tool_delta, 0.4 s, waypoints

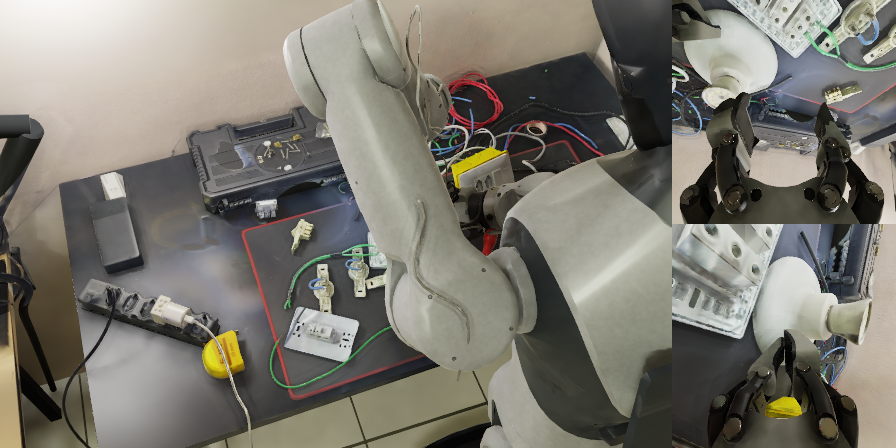R 167 1096 790, -73 56 38, -33 -79 52, 0. L 74 1002 758, -14 98 12, -72 -2 -70, 63. Camera 1119, 0 82 57, 100 0 0

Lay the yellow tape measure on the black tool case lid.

R505510468505499500501 L506598494493498471501
